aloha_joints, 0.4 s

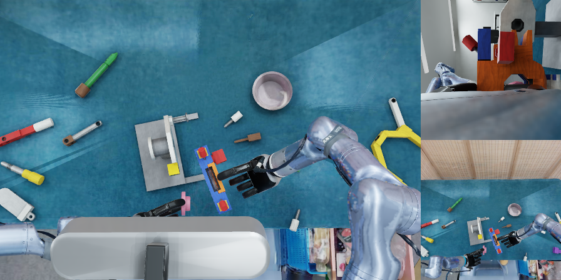R joints 82 -69 -9 -69 7 -53 53, 306 -55 180, 2 100 0, 1 0 -100, 35, tips -17 92 118, -34 116 143, -35 76 91, -47 74 74, -61 70 60. L joints -46 -76 -25 -122 -55 31 -20, 241 38 121, 67 -72 -16, -18 5 -98, 54, tips 12 88 129, 30 128 149, 31 83 91, 43 84 73, 56 79 58. Camera 235 -33 1152, 16 0 -99, 1 -100 0
[-0.809, -1.329, -0.444, -2.121, -0.963, 0.535, -0.356, 0.53, 0.012, 0.088, 0.129, 0.030, 0.128, 0.149, 0.031, 0.083, 0.091, 0.043, 0.084, 0.073, 0.056, 0.079, 0.058, 1.433, -1.202, -0.162, -1.210, 0.128, -0.931, 0.932, 0.33, -0.017, 0.092, 0.118, -0.034, 0.116, 0.143, -0.035, 0.076, 0.091, -0.047, 0.074, 0.074, -0.061, 0.070, 0.060]

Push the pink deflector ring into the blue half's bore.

[-0.922, -1.286, -0.517, -2.023, -1.516, 0.431, -0.395, 0.07, 0.012, 0.088, 0.129, 0.030, 0.128, 0.149, 0.031, 0.083, 0.091, 0.043, 0.084, 0.073, 0.056, 0.079, 0.058, 1.438, -1.210, -0.166, -1.193, 0.130, -0.951, 0.941, 0.00, -0.017, 0.092, 0.119, -0.034, 0.116, 0.143, -0.035, 0.076, 0.091, -0.047, 0.074, 0.074, -0.061, 0.070, 0.060]
